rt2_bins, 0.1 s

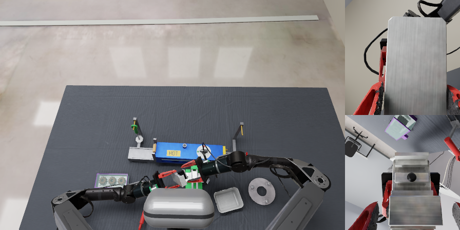R 309 -41 272, -7 86 -50, -79 -35 -49, 65. L 291 8 270, 19 -91 36, -79 -36 -49, 50. Camera 62 -3 1261, 48 2 -88, -1 -100 -2

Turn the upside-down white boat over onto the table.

0 128 128 128 128 128 128 74 128 128 128 128 128 128 228
